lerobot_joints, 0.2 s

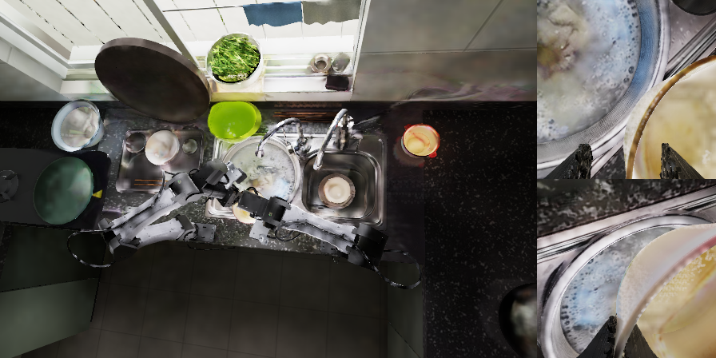R joints 73 81 68 -58 -1 -95, 88 -11 147, 8 32 -95, 21 92 33, 6. L joints -47 68 57 -57 18 -13, 140 83 151, 2 -47 -88, -62 -69 36, 41. Camera -6 -211 1155, 20 19 -96, 9 -98 -17
{"right_j1.pos": 72.8, "right_j2.pos": 80.9, "right_j3.pos": 68.2, "right_j4.pos": -58.0, "right_j5.pos": -1.2, "right_j6.pos": -94.7, "right_grip.pos": 7, "left_j1.pos": -47.2, "left_j2.pos": 68.2, "left_j3.pos": 57.1, "left_j4.pos": -56.7, "left_j5.pos": 17.6, "left_j6.pos": -12.9, "left_grip.pos": 44}

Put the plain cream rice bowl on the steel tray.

{"right_j1.pos": 72.8, "right_j2.pos": 80.9, "right_j3.pos": 68.2, "right_j4.pos": -58.0, "right_j5.pos": -1.2, "right_j6.pos": -94.7, "right_grip.pos": 0, "left_j1.pos": -47.2, "left_j2.pos": 68.2, "left_j3.pos": 57.1, "left_j4.pos": -56.7, "left_j5.pos": 17.7, "left_j6.pos": -12.9, "left_grip.pos": 0}
